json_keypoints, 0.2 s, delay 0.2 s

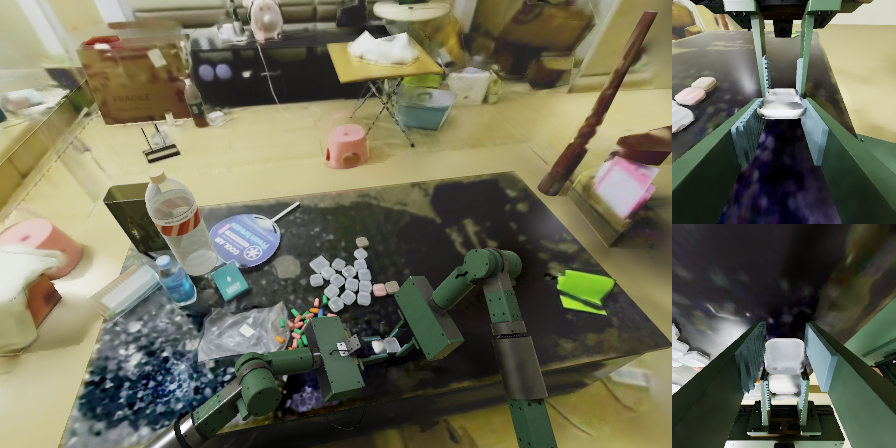R 446 -140 41, -13 40 -91, -95 -32 -1, 35. L 429 -90 54, 29 -85 -43, -95 -32 0, 34. Base. Camera 139 -1 757, 69 0 -72, 0 -100 0
{"right": {"points": [461.8, -187.9, 149.8, 472.4, -131.4, 40.9, 420.5, -149.1, 40.5]}, "left": {"points": [393.8, 13.0, 104.9, 403.5, -98.3, 53.4, 454.7, -80.7, 53.6]}, "base": [0.0, 0.0, 0.000]}

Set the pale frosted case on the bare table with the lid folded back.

{"right": {"points": [460.9, -187.3, 147.9, 467.2, -131.7, 38.9, 421.1, -147.6, 39.1]}, "left": {"points": [393.9, 12.9, 105.3, 391.6, -102.7, 54.1, 467.1, -76.8, 54.4]}}
